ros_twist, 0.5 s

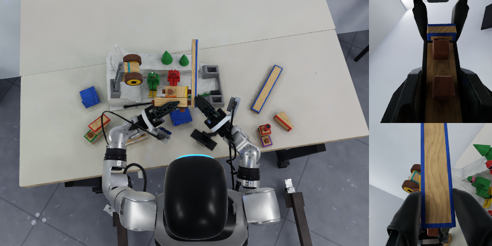R 316 -16 162, 74 64 22, 41 -17 -90, 31. L 308 44 151, 36 -88 32, 41 -15 -90, 31. Camera -32 36 1013, 31 -1 -95, -4 -100 0

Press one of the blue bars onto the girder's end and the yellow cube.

right_twist: {linear: {x: 0.006, y: 0.004, z: -0.002}, angular: {x: -0.01, y: 0.00, z: 0.02}}
right_gripper: {position: 0.018}
left_twist: {linear: {x: -0.002, y: -0.002, z: 0.000}, angular: {x: 0.00, y: 0.00, z: 0.00}}
left_gripper: {position: 0.018}
